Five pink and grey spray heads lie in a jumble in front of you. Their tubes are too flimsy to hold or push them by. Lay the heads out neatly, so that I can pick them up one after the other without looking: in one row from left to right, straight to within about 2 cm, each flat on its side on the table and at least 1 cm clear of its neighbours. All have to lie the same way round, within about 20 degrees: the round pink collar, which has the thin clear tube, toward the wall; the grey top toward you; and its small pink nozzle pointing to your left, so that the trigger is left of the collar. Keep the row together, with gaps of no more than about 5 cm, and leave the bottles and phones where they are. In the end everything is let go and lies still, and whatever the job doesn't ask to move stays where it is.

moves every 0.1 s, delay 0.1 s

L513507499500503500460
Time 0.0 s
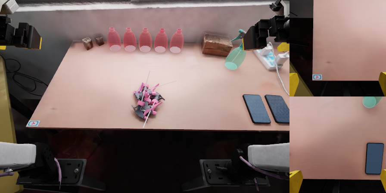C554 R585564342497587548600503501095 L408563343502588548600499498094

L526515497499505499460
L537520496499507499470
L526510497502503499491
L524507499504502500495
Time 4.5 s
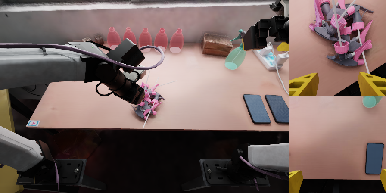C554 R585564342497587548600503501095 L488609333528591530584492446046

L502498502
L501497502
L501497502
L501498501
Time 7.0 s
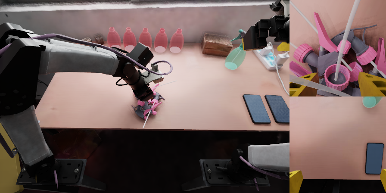C554 R585564342497587548600503501095 L501626350537590523543505410046

L504509501499502498500
L503509500498502499500
L502508498498502499500
L502505498498502499500
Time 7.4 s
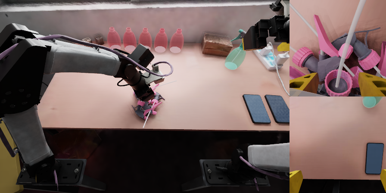C554 R585564342497587548600503501095 L502628350537590523543505410046

L502503498498502499500
L501503498498502499500
L501503498498502499500
L501502498
L500502498
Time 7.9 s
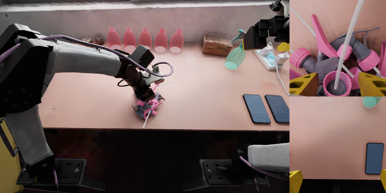C554 R585564342497587548600503501095 L502628350538590522542504409046

hold
hold
hold
hold
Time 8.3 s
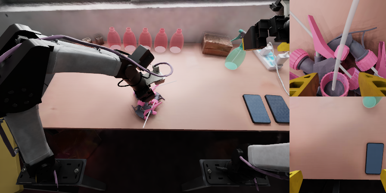C554 R585564342497587548600503501095 L502628350539590521541503409046

hold
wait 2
L499501500500500500460
L499501500500500500460
L499501499500500500470
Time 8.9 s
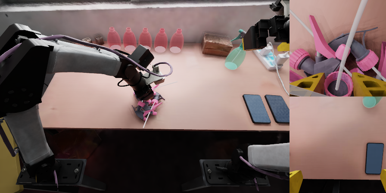C554 R585564342497587548600503501095 L502628350539590521541503409031

L499501499500500500470
L499501499500500500470
L499492499
L500483499
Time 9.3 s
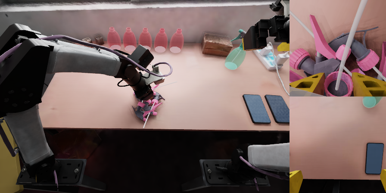C554 R585564342497587548600503501095 L502628350539590521541503409031

L500467499
L500451500
L501433501
L500423500
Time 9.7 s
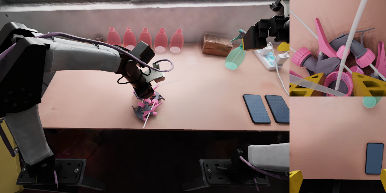C554 R585564342497587548600503501095 L503621351538590520541503409031

L497441497
L495464494
L492486491498500502490
L493492493
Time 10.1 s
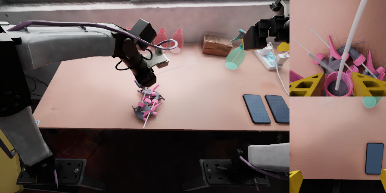C554 R585564342497587548600503501095 L504608352540589522541504409031

L496490496
L498489498
L499488499
L501488500
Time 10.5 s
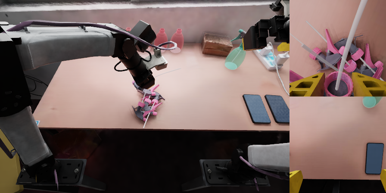C554 R585564342497587548600503501095 L502609350537591519541502409031

L501488501
L502492502
L501497501
hold
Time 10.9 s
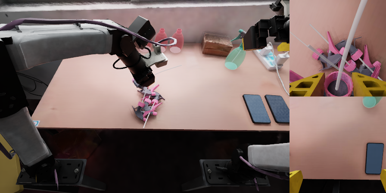C554 R585564342497587548600503501095 L502605350539589521541503409031

L500503500
L500503500
L500503500
L500502500
L500502500
L500502500
L500502500
L500502500
L500502500
L500502500
L500502500
L500502500
L500502500
L488506505497493503490
L477509511495486505490
R487508503498495499495 L470511514493482507490
R474515506496490497495 L468513515492480508490
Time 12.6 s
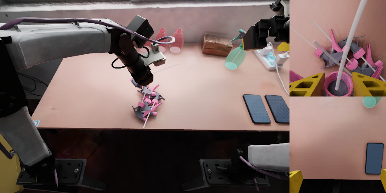C554 R585564342497587548600503502094 L499606352537590522546502411031

R465521508494486496500 L471513513493481507490
R464523510494486496500 L473513511493482507490
R466523511494487495500 L472513511493482508490
R467523511495488495500 L472513511492482508490
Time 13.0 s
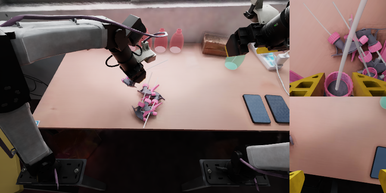C554 R572571344492591541598500520090 L490608357528594522562500421031

R466523511495487495500 L472513511492482508490
R466523511495487495500 L471512510492481508490
R466523511495487495500 L471512509493482508490
R466523511494487495500 L471512509493482508490
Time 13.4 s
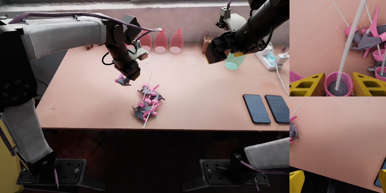C554 R560579347490594534593497536090 L483611361520596520574499432031

R465524511494486495500 L471512509492482508490
R465523510494486495500 L471512510492482508490
R464520511496485495500 L470513509492481509490
R464517512497484495500 L469513507492481509490
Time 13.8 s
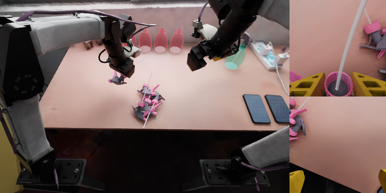C554 R548588350490597523587497549090 L475613365512598517584499445031

R464515513497484495500 L470513506492482509490
R463516512496484495500 L470513506492482509490
R463518511496483495500 L469512507492482509490
R464518509495483495500 L469512506491482509490
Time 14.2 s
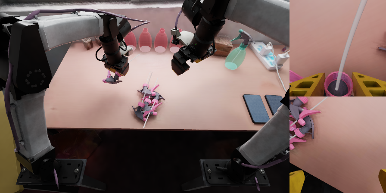C554 R536594354491598517577496563090 L468615369504599513591501459031

R464518509495483495500 L469513505491482509490
R464519509494483495500 L469514504491482509490
R464519507494483495500 L469515503491482510490
R465521504493483494500 L470516502490482510490
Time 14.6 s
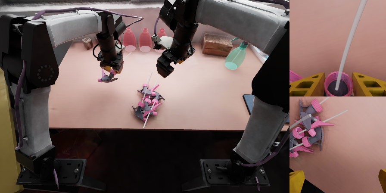C554 R523601359492599512566496575090 L461618374498600508597504475031

R466521502492482494500 L470518502490482510490
R468521501491483493500 L471518500490482510490
R481515497492487494500 L477514496492487508490
R494508493494492495500 L480518495492488508490
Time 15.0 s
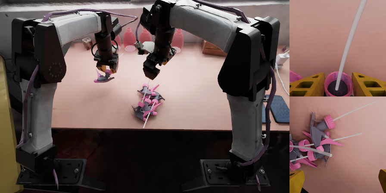C554 R512607363494600508554497584090 L455622377493600503599507488031

R504502489495496496500 L483521495492488508490
R505498491496497497500 L483526496492488508490
R504498493497498498500 L484523495492490508490
R503498493497498498500 L487519494494493507490
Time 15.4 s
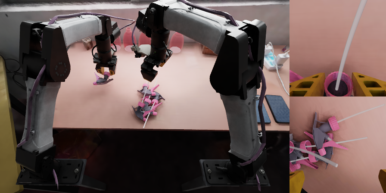C554 R511609362497600504551498586090 L451628378490599497599510498031

R502498495 L490515494496495505490
R501499497 L492514494497497505490
R500501498 L492517493496497505490
R500502498 L492517492496497505490
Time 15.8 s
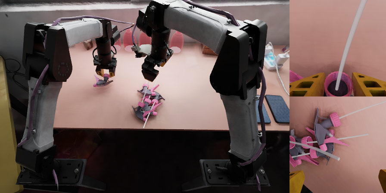C554 R512608361497600503550499587090 L451630378489599496599511500031

R499503499 L492518492496498505490
R499503500 L491520491495498505490
R499502500 L492517492495498505490
R499502500 L492515492496498505490
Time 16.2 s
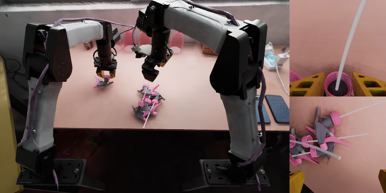C554 R512608360498600503550499587090 L451632378489599497599511500031

L492513492495498505490
L491512491495498505490
L492510491495498505490
L492510492495498505490
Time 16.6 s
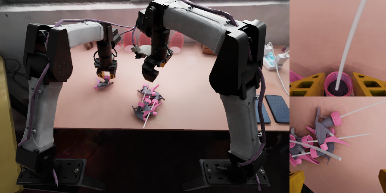C554 R512608360498600502550499587090 L451633379489599497599511501031

L492509492495498504490
L494505492496499503490
L496501495498499502490
L497499497
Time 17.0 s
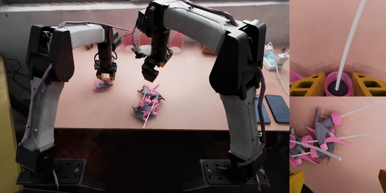C554 R512608360498600502550499587090 L449636377486599493599514502031

L499499498
hold
hold
L501498500
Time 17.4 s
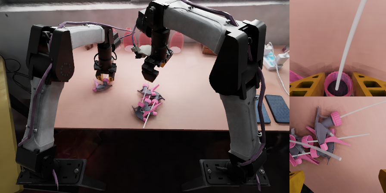C554 R512608360498600502550499587090 L449636376485599492599515502031

L501498501
L501498501
L501498501
L501498501
L501498500
L501498500
L501498501
L501498501
L501498501
L501498501
L501498501
L501498501
R501515498497500501500 L501498501501500500514
R502530496494501501500 L501498501501500500512
R504542495491501502500 L501498501501500500511
R502544497492501503500 L500498501
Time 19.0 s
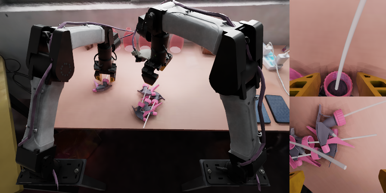C554 R512614359498600498550503587090 L449636376485599492599515502042

R500544500493501504500 L500498501
R499533502496501503500 L500498501
R497525503498500503500 L500498501
R497520503
